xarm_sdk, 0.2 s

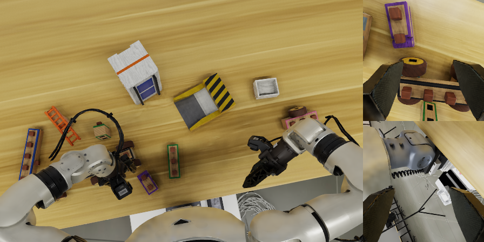R 103 -176 138, -44 69 -57, 30 -49 -82, 63. L 170 138 80, -20 -10 -98, -34 94 -2, 57. Camera 126 -11 894, 19 -4 -98, -18 -98 0
right.set_servo_cartesian([102.8, -176.1, 138.3, -124.9, 0.2, 32.0])
right.set_gripper_position(663)
left.set_servo_cartesian([169.5, 138.0, 80.0, -178.6, -12.8, -160.7])
left.set_gripper_position(606)

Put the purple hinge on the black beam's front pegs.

right.set_servo_cartesian([102.9, -176.1, 138.4, -125.0, 0.1, 31.9])
right.set_gripper_position(679)
left.set_servo_cartesian([157.7, 118.8, 76.8, -178.8, -16.3, -158.6])
left.set_gripper_position(608)
